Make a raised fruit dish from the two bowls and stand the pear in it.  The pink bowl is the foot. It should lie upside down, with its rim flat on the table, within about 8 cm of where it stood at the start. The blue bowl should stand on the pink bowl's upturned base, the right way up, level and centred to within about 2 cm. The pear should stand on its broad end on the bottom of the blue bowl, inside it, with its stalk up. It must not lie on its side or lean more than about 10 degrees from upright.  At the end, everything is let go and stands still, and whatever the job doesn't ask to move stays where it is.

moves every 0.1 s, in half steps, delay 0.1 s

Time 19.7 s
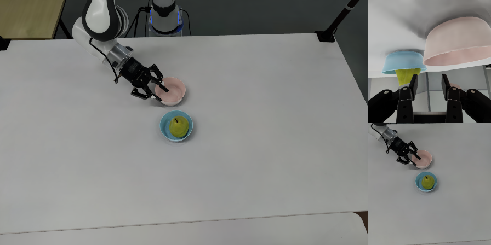C565 R485671355576548457554489583044e469562468

R488490493504512495500
R487488490502510497500
R487490490502510497500
R487492490504510498500
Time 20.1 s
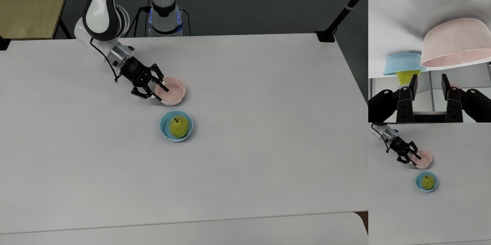C565 R485671355576547454557487581044e469561468

R489494491504508498500
R494496495
R497498498
hold
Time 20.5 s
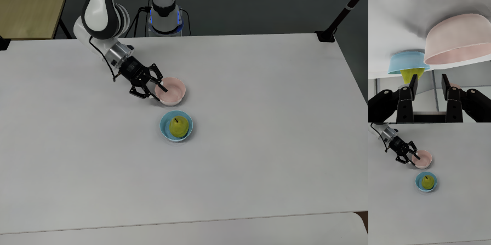C565 R484670354575547453559486579044e469561469

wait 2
R501506498
R501510498
R502522497498498499500
R504530495
R503532492
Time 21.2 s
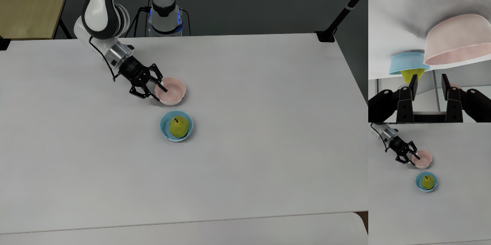C565 R484671354574547452560484578044e469561468

R505534491
R505534491
R504534488497494500500
R506534487496494502500
